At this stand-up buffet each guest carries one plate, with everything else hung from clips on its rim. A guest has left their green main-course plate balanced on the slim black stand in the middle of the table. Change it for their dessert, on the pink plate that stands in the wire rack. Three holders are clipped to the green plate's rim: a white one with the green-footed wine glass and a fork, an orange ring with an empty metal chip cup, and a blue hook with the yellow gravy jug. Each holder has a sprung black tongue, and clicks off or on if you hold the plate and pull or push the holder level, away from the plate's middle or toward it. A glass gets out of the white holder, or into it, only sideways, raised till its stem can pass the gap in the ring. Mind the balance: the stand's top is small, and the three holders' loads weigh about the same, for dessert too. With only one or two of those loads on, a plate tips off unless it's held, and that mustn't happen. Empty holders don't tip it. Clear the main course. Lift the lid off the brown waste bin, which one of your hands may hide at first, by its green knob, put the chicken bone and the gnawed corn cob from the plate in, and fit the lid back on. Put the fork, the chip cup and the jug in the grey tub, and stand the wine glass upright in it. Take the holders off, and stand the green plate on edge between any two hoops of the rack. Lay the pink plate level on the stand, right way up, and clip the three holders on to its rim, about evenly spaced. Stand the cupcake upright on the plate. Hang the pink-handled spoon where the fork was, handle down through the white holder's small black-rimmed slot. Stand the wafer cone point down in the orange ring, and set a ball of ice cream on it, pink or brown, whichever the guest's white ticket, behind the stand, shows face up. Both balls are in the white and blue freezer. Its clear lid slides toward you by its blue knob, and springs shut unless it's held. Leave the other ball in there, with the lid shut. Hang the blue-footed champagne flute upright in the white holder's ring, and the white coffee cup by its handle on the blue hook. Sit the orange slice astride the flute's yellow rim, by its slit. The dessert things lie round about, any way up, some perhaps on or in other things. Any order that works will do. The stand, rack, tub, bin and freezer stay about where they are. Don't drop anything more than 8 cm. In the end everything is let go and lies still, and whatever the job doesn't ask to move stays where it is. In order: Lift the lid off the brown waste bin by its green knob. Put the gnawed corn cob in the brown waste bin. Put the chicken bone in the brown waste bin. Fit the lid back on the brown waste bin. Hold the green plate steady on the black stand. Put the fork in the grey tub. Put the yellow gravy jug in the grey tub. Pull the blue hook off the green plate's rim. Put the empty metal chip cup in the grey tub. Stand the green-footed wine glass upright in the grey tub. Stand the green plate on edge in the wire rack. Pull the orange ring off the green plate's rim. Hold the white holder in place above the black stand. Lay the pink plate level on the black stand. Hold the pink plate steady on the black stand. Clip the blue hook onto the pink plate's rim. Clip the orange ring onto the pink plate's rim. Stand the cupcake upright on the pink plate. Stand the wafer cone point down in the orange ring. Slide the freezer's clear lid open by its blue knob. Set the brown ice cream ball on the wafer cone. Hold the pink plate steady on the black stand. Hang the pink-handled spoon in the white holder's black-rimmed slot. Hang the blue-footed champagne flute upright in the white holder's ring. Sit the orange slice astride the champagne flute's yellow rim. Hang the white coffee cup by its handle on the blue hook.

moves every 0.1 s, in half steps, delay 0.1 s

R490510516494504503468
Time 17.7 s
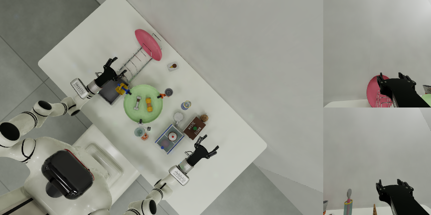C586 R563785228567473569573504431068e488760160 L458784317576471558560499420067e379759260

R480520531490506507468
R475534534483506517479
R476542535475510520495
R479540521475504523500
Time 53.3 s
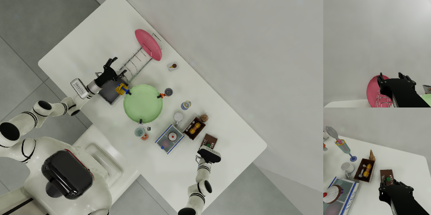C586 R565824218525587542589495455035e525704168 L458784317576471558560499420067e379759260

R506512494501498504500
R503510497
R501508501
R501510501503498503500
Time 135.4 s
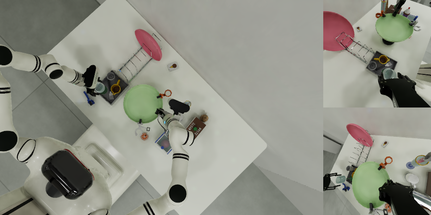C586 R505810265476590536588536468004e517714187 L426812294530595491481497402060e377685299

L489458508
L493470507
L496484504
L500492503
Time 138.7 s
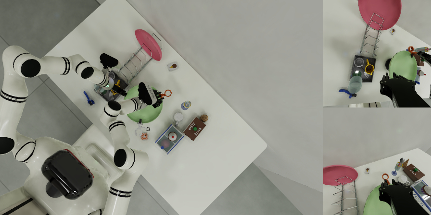C586 R505798282557578526541501409024e477705219 L459803285532593483582464455022e403681292

R492506497 L504502499
R497502497
hold
hold
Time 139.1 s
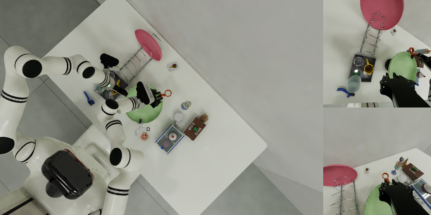C586 R504799282558577525540500408024e474707220 L460803285532593483583464458022e404682292

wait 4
L503512500
L506520500
L504516499
L506514500500502497500
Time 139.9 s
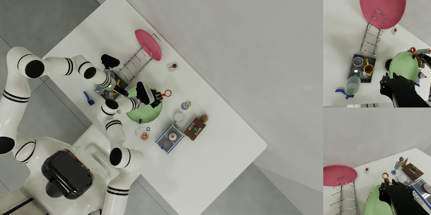C586 R504799281558577525540500408024e474707220 L460805284532593482583464458022e404684292

L506514500
L504516499
L504512499
L503510500
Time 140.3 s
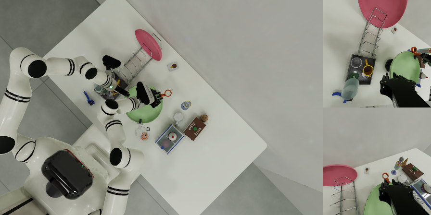C586 R504799281558577525540500408024e474707220 L462808284533593482582463457022e405687293

L503508500
L504508499500500500487
L503508500500500500487
L501504501500500500483
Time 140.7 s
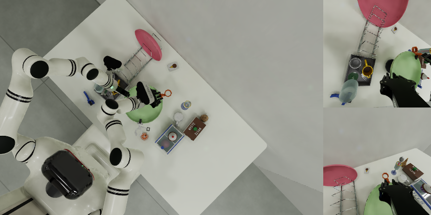C586 R504799281558577525540500408024e474707220 L462810284533593482582463458010e405688293

L500502500500500500490
hold
hold
hold
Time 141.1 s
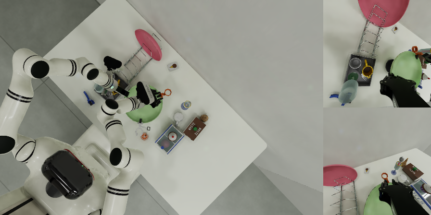C586 R504799281558577525540500408024e474707220 L462810284533593482583463458004e406689293

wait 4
R499492499499492499500
R497486497494484497500
R500472497490476493500
R500464494487468490500
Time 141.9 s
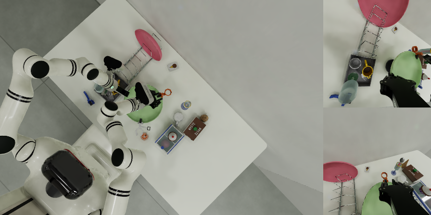C586 R503796280557577528549494413024e477702219 L462810284533593482582463457004e406689293

R499460493486466492500
R500458494486466492500
R501458496487466490500
R500460494487466490500
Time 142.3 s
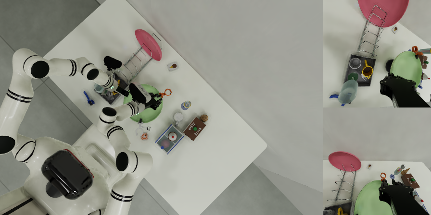C586 R502790278555577533567483428024e482694217 L462810284533593482582463457004e406689293

R499460493487466493500
R497458494487466493500e533464479
R500458494487468490500e531468477
R501462490486468492500
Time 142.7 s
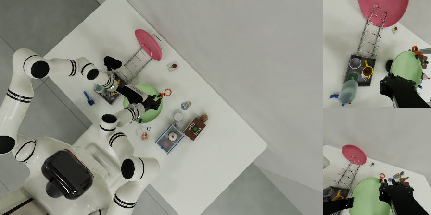C586 R501782277551577538582471450024e487686214 L462810284533593482582463457004e406689293

R500462489486468492500
R497460492487468493500
R494462494487466493500
R496462493487468493500
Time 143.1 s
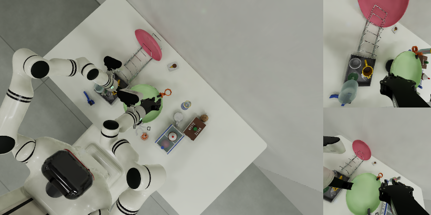C586 R500774274546579542589461476024e492678209 L462810284533593482582463457004e406689293

R497460492486468492500
R496460493486468492500
R496462493487468493500
R494462492487468493500e524478467
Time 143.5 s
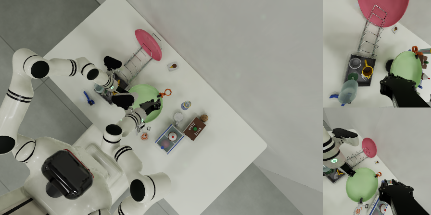C586 R499767272541580543588453504024e495671203 L462810284533593482582463457004e406689293

R496460490487468493500
R500464486486470492500
R500464489486470492500
R496462490487468493500
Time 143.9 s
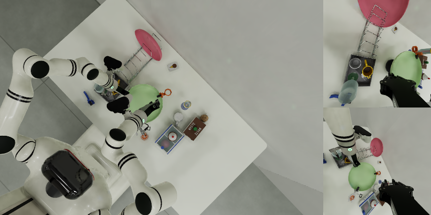C586 R498759270535583544581450531024e499667197 L462810284533593482582463457004e406689293

R497462492487468493500
R497464489487470493500
R501466482487472493500
R504466476487472493500
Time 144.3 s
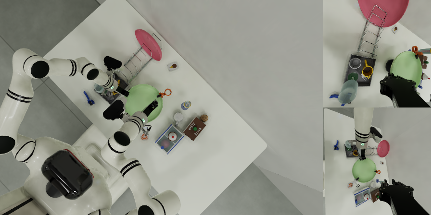C586 R497751267529586543564449558024e501663190 L462810284533593482582463457004e406689293

R516488467489480492500
R524510459490486490500e523508477
R518536482484480484500e513524513
R511550511483476480500
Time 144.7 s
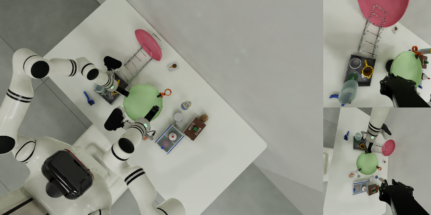C586 R499750262529587540552450569024e504663187 L462810284533593482582463457004e406689293

R500560523480474480500
R497560523479472479500
R499560524482472479500
R497560523482472479500
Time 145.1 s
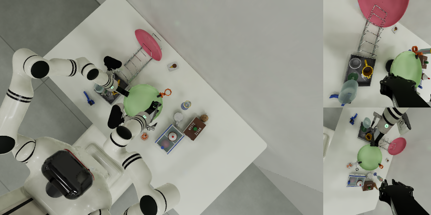C586 R502761266536587535530454583024e500669197 L462810284533593482582463457004e406689293

R496560524480474480500
R496560524480474480500
R497562523479472479500
R497562523479472479500e468560544
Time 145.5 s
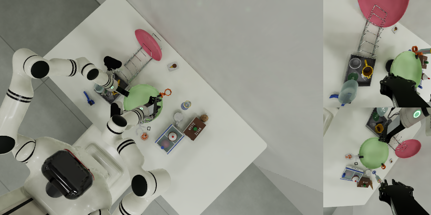C586 R503772271543585531506463593024e494678207 L462810284533593482582463457004e406689293

R494560523480474480500e466564540
R497564520480474480500
R499564518479474479500
R496560518482476482500
